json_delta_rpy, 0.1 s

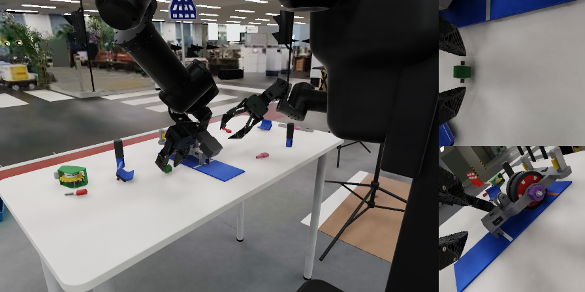R 416 -55 110, 25 81 -53, -67 -25 -70, 40. L 489 136 20, 50 4 -86, -7 100 0, 48. Camera -232 644 403, 65 -68 -34, -72 -70 0

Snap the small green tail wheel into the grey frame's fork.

{"left": {"grip": 0.07}}
